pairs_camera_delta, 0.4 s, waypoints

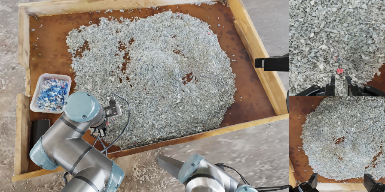R 323 -91 383, -18 -20 96, -98 17 -14, 88. L -181 117 657, -9 31 95, 29 92 -27, 22. Camera 730, 9 -31 -95

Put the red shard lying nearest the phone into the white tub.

L: position x=+5 y=+7 z=+25 rotation rx=-0.2 ry=+0.7 rz=+2.3 grip=+1
